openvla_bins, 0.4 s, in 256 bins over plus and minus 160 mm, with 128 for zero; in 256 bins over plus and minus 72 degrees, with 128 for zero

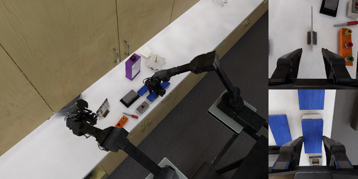R 132 36 1395, 2 52 85, 72 59 -37, 43. L -244 146 1232, 41 -12 91, 86 40 -33, 45. Camera 1264, 1 -51 -86

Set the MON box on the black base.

128 128 127 128 128 128 253 128 128 128 128 128 128 179
